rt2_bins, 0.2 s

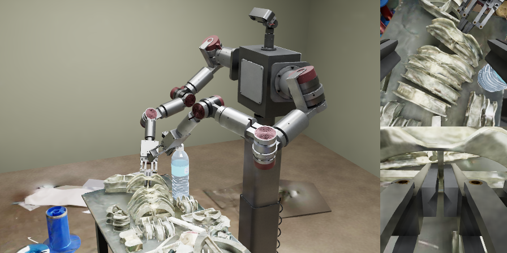R 533 10 74, 25 68 -69, 97 -23 12, 5. L 518 146 253, 28 -62 -73, -91 -42 0, 81. Camera 938 1679 966, -32 -88 -34, -94 34 0

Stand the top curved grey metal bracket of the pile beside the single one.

0 128 128 127 128 129 128 255 128 128 128 128 128 128 1
